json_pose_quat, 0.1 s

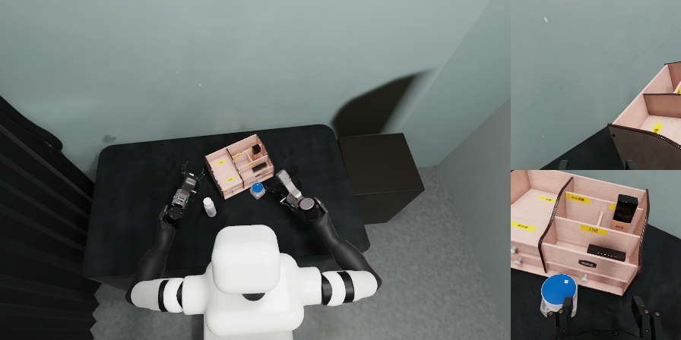R 505 -105 106, 73 49 -48, 61 -79 12, 72. L 590 258 125, 95 -28 -9, -30 -87 -39, 72. Camera -105 -3 1369, 47 -1 -88, -4 -100 0
{"right": {"position": [0.505, -0.105, 0.106], "rotation": [0.114, -0.805, -0.307, -0.495], "gripper": 0.072}, "left": {"position": [0.590, 0.258, 0.125], "rotation": [0.038, -0.696, 0.249, -0.673], "gripper": 0.072}}

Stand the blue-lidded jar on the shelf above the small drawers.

{"right": {"position": [0.490, -0.089, 0.102], "rotation": [0.134, -0.818, -0.317, -0.461]}}
